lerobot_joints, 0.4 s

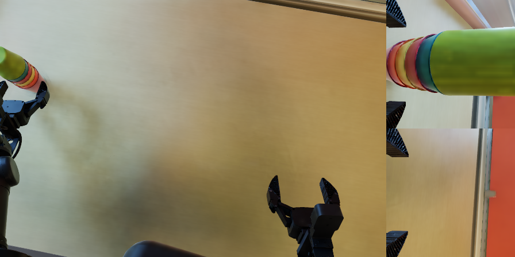R joints 58 -13 -4 -143 -11 25 -1, 271 -233 213, 81 10 -58, 13 -99 0, 105. L joints 10 28 14 -66 26 1 -14, 422 561 78, 85 15 -50, 17 -99 -1, 105. Camera 184 13 1093, 18 3 -98, 17 -98 0
{"right_j1.pos": 58.2, "right_j2.pos": -13.2, "right_j3.pos": -3.6, "right_j4.pos": -143.5, "right_j5.pos": -10.6, "right_j6.pos": 24.9, "right_j7.pos": -1.5, "right_grip.pos": 100, "left_j1.pos": 9.6, "left_j2.pos": 28.0, "left_j3.pos": 14.5, "left_j4.pos": -65.7, "left_j5.pos": 26.0, "left_j6.pos": 0.9, "left_j7.pos": -14.3, "left_grip.pos": 100}

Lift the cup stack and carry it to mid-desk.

{"right_j1.pos": 58.2, "right_j2.pos": -13.2, "right_j3.pos": -3.6, "right_j4.pos": -143.5, "right_j5.pos": -10.6, "right_j6.pos": 24.9, "right_j7.pos": -1.5, "right_grip.pos": 100, "left_j1.pos": 6.4, "left_j2.pos": 28.2, "left_j3.pos": 13.5, "left_j4.pos": -62.2, "left_j5.pos": 25.3, "left_j6.pos": 0.2, "left_j7.pos": -14.9, "left_grip.pos": 100}
